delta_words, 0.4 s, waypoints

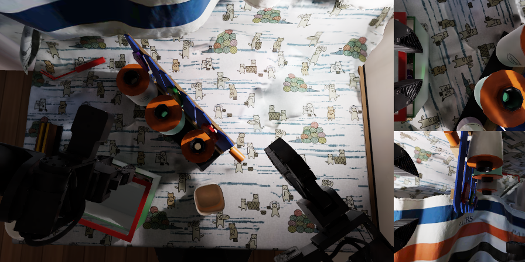R 142 463 39, -56 11 82, -14 -99 4, 63. L -189 558 3, 6 98 17, 95 0 -33, 41. Camera 691, -1 99 15, 100 1 0

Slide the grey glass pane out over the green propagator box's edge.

R right 0 tipaway 0 L left 4 up 1 near 15 tipaway 0 close 1
